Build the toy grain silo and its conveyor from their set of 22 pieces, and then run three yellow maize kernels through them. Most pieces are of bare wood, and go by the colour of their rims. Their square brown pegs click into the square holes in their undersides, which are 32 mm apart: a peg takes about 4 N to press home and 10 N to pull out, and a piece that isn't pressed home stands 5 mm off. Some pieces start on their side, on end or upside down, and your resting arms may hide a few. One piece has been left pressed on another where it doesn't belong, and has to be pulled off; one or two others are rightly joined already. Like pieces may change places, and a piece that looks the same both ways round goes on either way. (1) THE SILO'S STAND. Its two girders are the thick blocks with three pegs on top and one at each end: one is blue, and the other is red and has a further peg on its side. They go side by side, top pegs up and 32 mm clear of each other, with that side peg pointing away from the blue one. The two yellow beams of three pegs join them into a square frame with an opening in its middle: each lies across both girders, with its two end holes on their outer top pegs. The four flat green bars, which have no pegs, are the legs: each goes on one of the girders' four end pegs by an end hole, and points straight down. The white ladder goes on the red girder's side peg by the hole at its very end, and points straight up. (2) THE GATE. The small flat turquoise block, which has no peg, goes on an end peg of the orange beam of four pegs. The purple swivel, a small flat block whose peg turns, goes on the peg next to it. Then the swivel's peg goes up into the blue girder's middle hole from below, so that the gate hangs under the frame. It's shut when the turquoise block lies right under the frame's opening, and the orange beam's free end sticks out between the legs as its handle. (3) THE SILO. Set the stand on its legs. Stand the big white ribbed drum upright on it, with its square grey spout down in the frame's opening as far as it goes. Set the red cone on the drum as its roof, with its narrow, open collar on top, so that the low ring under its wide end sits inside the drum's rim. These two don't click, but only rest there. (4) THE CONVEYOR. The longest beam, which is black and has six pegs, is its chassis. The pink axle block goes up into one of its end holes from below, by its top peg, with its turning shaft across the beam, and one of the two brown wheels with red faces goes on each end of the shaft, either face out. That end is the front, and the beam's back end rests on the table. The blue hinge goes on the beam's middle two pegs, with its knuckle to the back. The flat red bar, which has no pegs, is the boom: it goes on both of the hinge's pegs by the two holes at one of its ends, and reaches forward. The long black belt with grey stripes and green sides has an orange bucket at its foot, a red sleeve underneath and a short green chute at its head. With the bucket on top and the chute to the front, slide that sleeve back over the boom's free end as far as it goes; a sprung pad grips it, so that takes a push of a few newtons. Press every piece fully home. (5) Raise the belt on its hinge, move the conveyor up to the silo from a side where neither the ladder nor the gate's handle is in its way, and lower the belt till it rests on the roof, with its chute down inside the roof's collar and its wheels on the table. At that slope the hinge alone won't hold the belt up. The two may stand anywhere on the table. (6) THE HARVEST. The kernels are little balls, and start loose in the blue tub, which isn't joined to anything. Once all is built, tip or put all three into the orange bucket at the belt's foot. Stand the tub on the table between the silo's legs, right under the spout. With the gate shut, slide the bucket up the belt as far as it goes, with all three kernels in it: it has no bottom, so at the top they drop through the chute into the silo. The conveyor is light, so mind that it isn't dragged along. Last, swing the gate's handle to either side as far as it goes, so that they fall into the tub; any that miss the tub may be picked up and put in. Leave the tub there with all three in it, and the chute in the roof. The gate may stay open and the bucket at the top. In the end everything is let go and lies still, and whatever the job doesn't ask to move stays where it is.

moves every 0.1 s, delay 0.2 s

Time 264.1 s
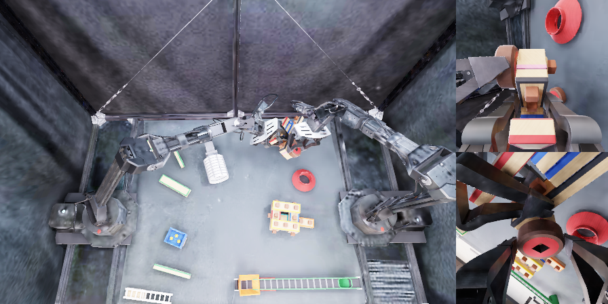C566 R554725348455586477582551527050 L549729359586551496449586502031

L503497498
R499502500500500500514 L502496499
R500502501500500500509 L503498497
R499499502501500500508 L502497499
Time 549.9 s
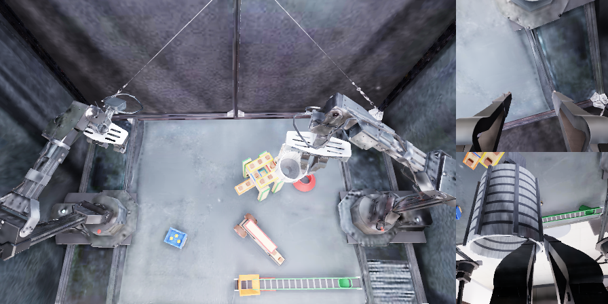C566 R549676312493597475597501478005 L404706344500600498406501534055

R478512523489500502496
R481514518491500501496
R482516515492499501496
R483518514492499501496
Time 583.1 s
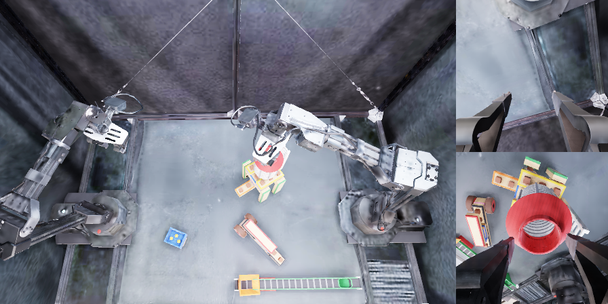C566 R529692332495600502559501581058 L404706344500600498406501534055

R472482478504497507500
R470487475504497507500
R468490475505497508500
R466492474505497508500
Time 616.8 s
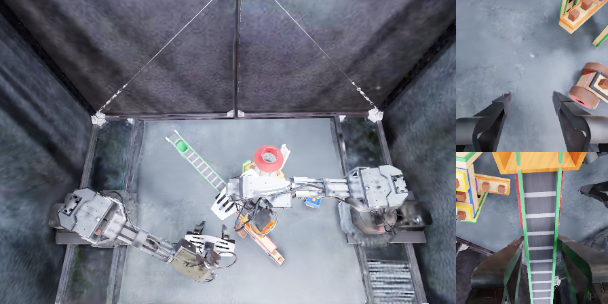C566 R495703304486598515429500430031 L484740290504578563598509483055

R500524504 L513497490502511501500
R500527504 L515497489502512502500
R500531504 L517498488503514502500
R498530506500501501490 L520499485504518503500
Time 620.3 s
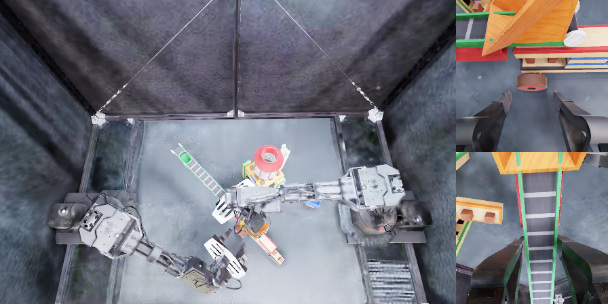C566 R494730306486598515429501429031 L503748279531571563569529434055

L500523514502500502500
L499523512502499503500
L498521509501499503500
L498519508
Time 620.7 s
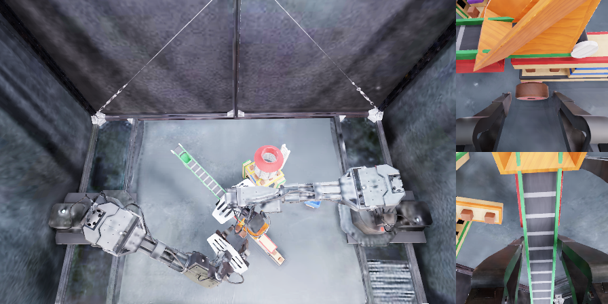C566 R494730306486598515429501429031 L506751283532571563568528433055

L499518507
L498517508
L497516506
L497512504
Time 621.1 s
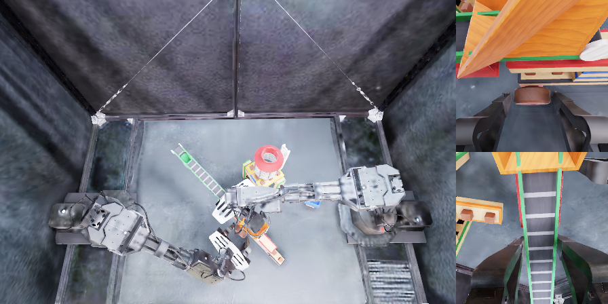C566 R494730306486598515429501429031 L507754285532571563568529433055

L498509501500499501500
L498508501
L498508501
L497508502
L498508501
L498508501
L498507501
L497507501
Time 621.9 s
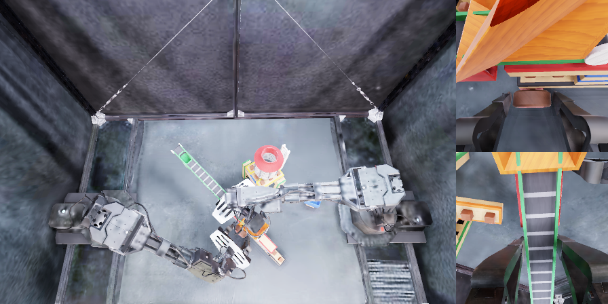C566 R494730306486598515429501429031 L507755286532571563568529433055

L498505501
L499503501
L499503501
hold
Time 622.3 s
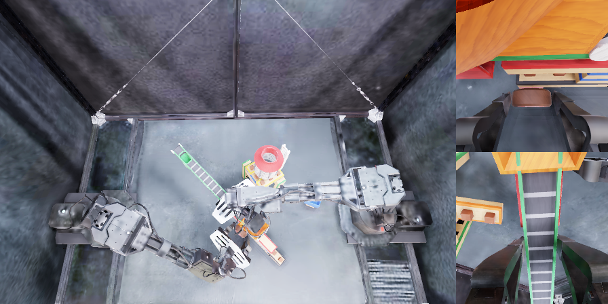C566 R494730306486598515429501429031 L507756286531571563569529433055

hold
hold
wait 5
L499500499500500500460
L499499499500500500460
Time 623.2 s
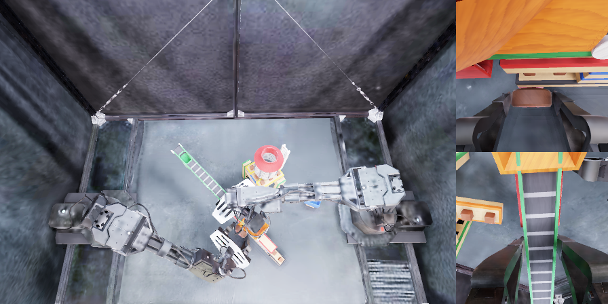C566 R494730306486598515429501429031 L507756287531571563569529433055

L499500499500500500460
L499500500500500500460
L500500499500501500460
hold
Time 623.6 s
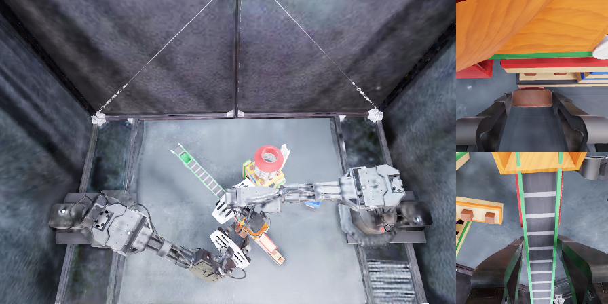C566 R494730306486598515429501429031 L507756287531571563569529434051

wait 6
R500503501 L499501500
R500506501 L499502500
R500508501 L500502500
R501510500500500500490 L500503500
R502509501 L500504499
R503507501 L500505499
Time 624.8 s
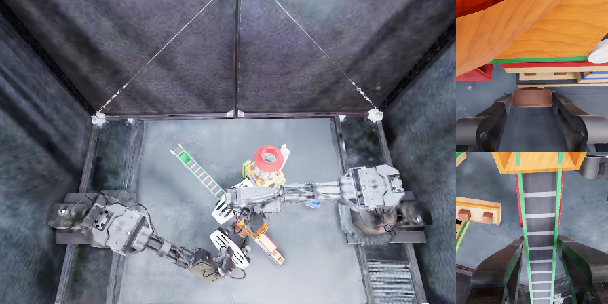C566 R494730306485598515430500429031 L507756287531571563568529433051

R503505501 L500505500
R502503501 L500505499
R504504500 L500505500
R505505498 L500505500
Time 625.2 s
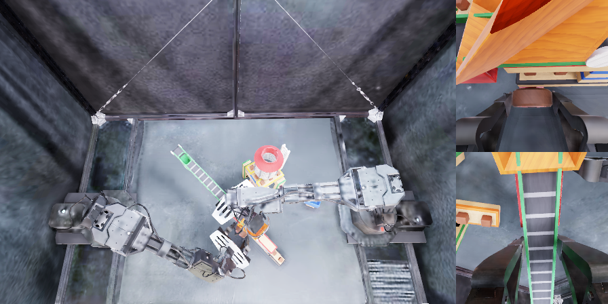C566 R494732306484598515430500429031 L507756287531571563568529433051

R506504496 L499506500
R507503496 L499506499
R507501494 L500505500
R507499492 L501504500
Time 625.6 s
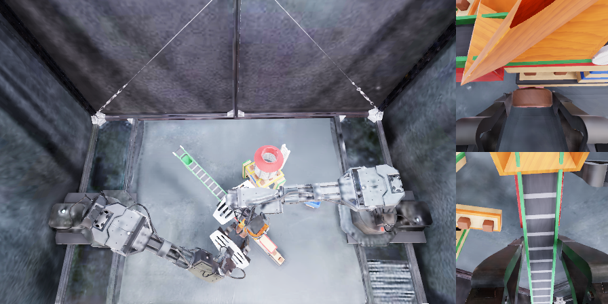C566 R495734306486598515429500430031 L507756287531571563568529433051

R507499492 L500505500
R507499491 L500505500
R508500488 L500505500
R509501487 L499505500
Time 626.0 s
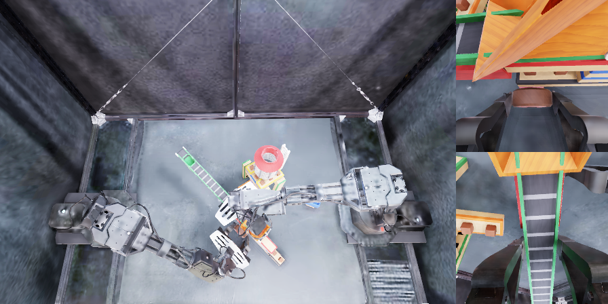C566 R496734306485598515428500431030 L507756287532571563568529433051

R509501486 L499505500
R510502484 L498505501
R511502484500497499490 L498505501
R510501489 L498506501
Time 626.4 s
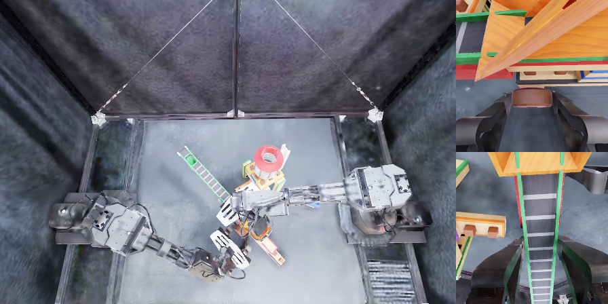C566 R497734305484597516427499432030 L508756286532571563568529433051

R510502488 L498505501
R509502488 L498505501
R510502486 L498505501
R512503485500498498490 L498505501
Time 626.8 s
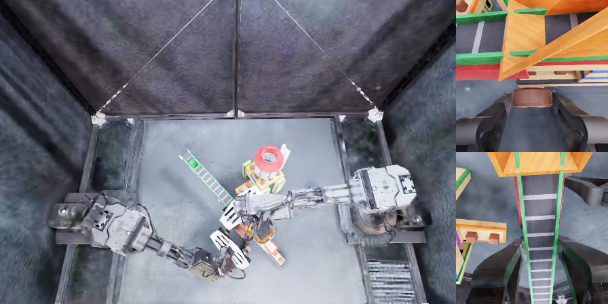C566 R499735303483597516428499431030 L508756286532571563568529433051

R512505484500498497490 L498505501
R513506482499497497490 L497505501
R513506481499497497490 L497505501
R513506481499497497490 L497505501
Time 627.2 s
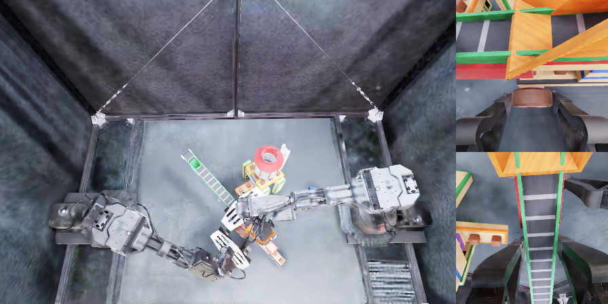C566 R500735302482597517427499432030 L508756286533571563568529432051

R514507480499497496490 L497505501
R515508479499497496490 L497505501
R515508479499496496490 L497505501
R515508479499496496490 L497505501
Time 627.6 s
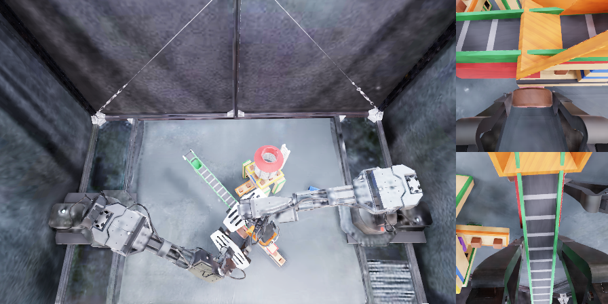C566 R502735301482597517427498432030 L508756286533571563568529432051

R515509480499497496490 L496505501
R514508482499498497490 L496505501
R515508481499498497490 L496505501
R514508483499498497490 L496505501
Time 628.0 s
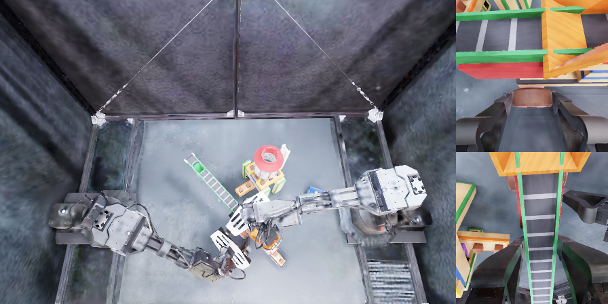C566 R504735298482597517428499431030 L508756286533571562567528432051

R513508484499498497490 L496505502
R511507487499498497490 L496505502
R509507489500498497490 L496505501
R508507490499498497490 L497505501
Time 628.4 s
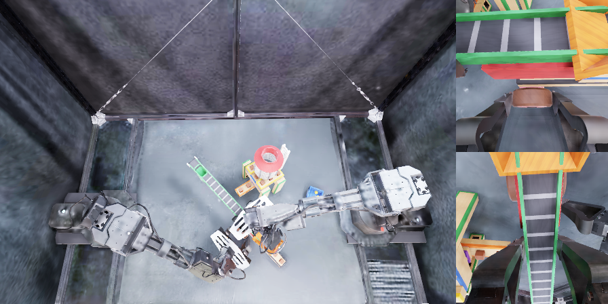C566 R506736296483597516428499431030 L508756286533571562567528432051

R507506490499498497490 L496505502
R507506491499499497490 L496505502
R506506492 L496505502
R506506492 L496505502
R506506492 L496505502
R508506490 L496505502
R510507487 L496505501
R511507486 L497504501
R511507487 L496505501
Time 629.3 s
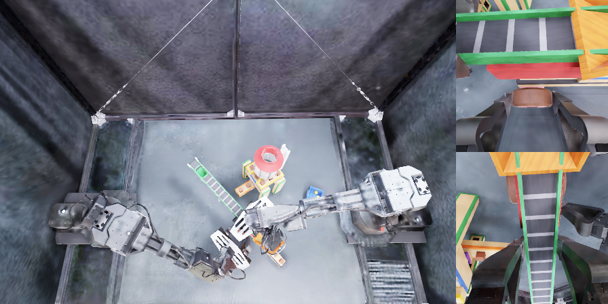C566 R507736295483597516428499431030 L508756286533571562567528432051

R511508487 L496505502
R512508485500498498490 L496505502
R512508485500498497490 L496505502
R512509485499498496490 L496505501
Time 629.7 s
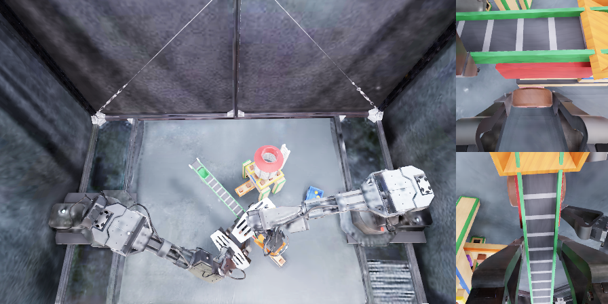C566 R508736294482597517428498431030 L508756286533571562567528432051

R511509485499498495490 L496505502
R511509485499498495490 L496505502
R511509485499498496490 L496505502
R511509485499498496490 L496505502
R511509485499498495490 L496505502
R511510485499498495490 L496505502
R511510486499498495490 L496505501
R505502492502498499490 L498502501
R499493499505499504490 L500499501500499502490
R500488497509499507490
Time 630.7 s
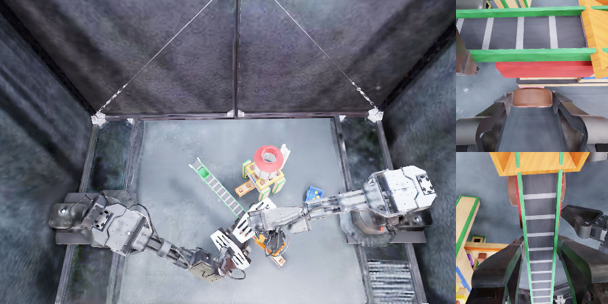C566 R508736294481597517428498431030 L508756286533571562567528432051

R503484496510499508490 L500499501
R505479494511499510490 L500496500
R505475494512499511490 L500494501
R511471492513500512490 L506491500500500500490
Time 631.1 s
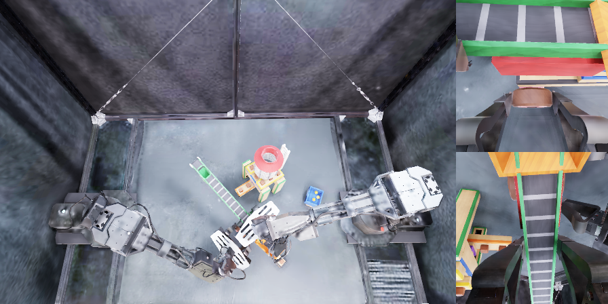C566 R508733293474593526428499431030 L508756286533571562567529432051

R517468490514500512490 L512489498500501500490
R525468489513501512490 L521486497500502499490
R530470490513502511490 L526486497500503499490
R523478494509502508490 L522489499
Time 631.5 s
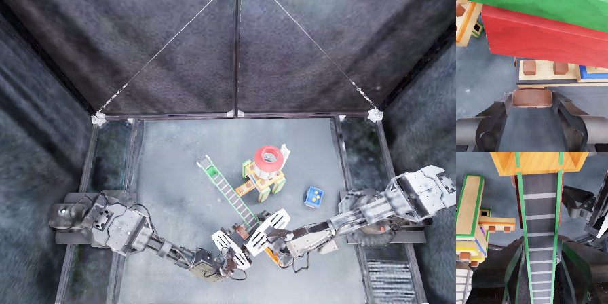C566 R513724290463584539426499432030 L509755285532572562566530431051

R524481495509502507490 L524490501500503499490
R529481496510504507490 L529489502500505499490
R523484497508503505490 L525490502500504498490
R523488501506503504490 L527491504500504498490
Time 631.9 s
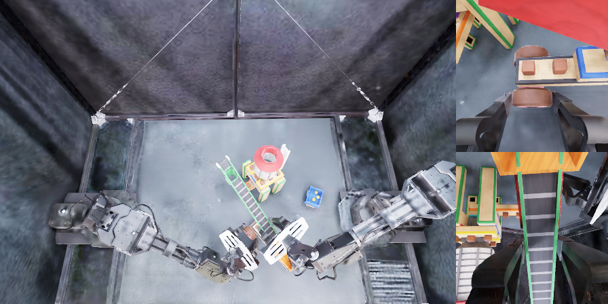C566 R521718287457577547424498434030 L515753285534572561564530429051

R527491505505505503490 L530491508500505499490
R529492511504506502490 L533491513500506498490
R527495515503506501490 L533492517500506498490
R523498521502506500490 L530493522500506498490
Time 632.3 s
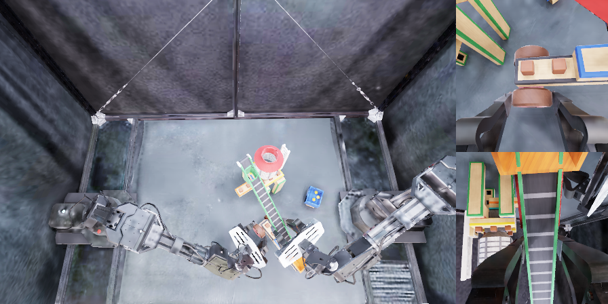C566 R532713286456571555420498439030 L524752287538572558559530425051

R521499524502506500490 L527492524500506498490
R517499526502505500490 L523492526500505498490
R513499525502505500490 L519492525500504498490
R509500521502503500490 L515492521501503498490
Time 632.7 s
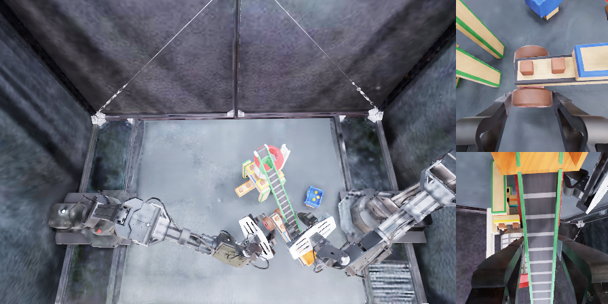C566 R540713291459570559417498444030 L532752292542572555553529421051

R506499518 L512493517
R504500516 L510493515
R503500515 L509492514
R502500514 L509492512
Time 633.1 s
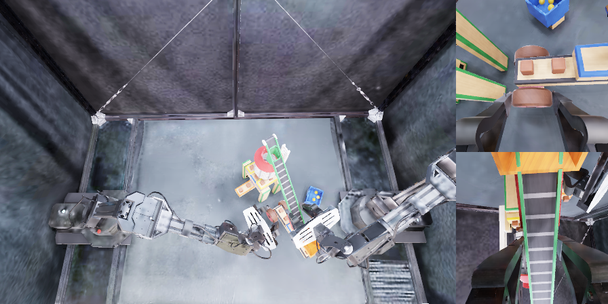C566 R544713299461570560415497448030 L536752300544572553551529419051

R501500510 L508491509
R500503508501500498490 L507494506
R498505506 L507495504
R498508506500500497490 L506497503
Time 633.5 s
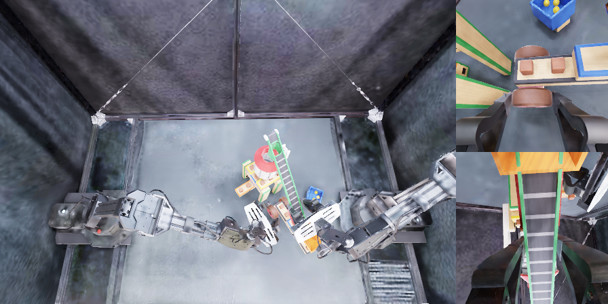C566 R545713302461570560415497448030 L536752302544572554550529419051

R498507505 L506495504
R499505504 L506493504
R499503504 L506492503
R499503504 L506491503
